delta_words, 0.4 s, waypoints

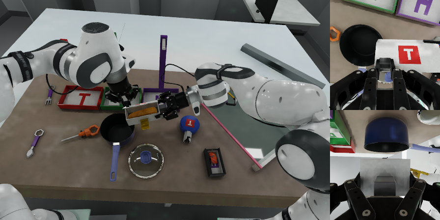R -13 675 466, -91 37 -19, 20 0 -98, 73. L -133 599 447, 11 99 3, 97 -11 23, 23. Camera 851, 4 82 57, 100 -5 0

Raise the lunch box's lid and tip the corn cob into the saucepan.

R right 2 down 1 away 1 tipaway 0 close 40 L left 4 up 4 away 35 cw 2 tipleft 1 close 23
